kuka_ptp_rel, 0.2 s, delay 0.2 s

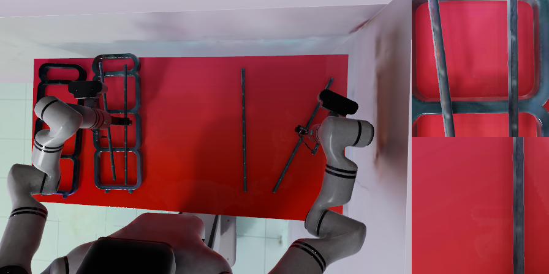R joints 27 91 -78 -66 -141 -99 197, 320 -414 13, 0 0 -100, -41 -91 0, 32. L joints -46 -104 93 81 140 112 -215, 342 209 57, 0 0 -100, 4 -100 0, 33. Camera 301 -181 858, 0 12 -99, 3 -99 -12

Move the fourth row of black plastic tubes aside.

R: GRIP(0.0)
L: GRIP(31.6)
